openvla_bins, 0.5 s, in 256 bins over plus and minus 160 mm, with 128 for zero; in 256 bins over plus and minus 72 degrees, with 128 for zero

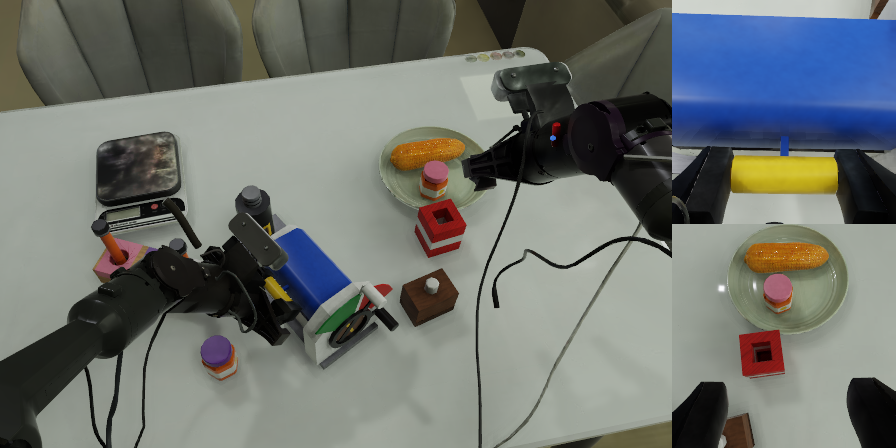R 206 -72 666, -13 2 99, 98 -18 13, 60. L -80 94 742, 48 14 86, 62 64 -45, 48. Camera 743, 0 -58 -82

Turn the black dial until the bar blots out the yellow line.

128 128 128 128 128 128 158 128 129 128 128 128 128 94
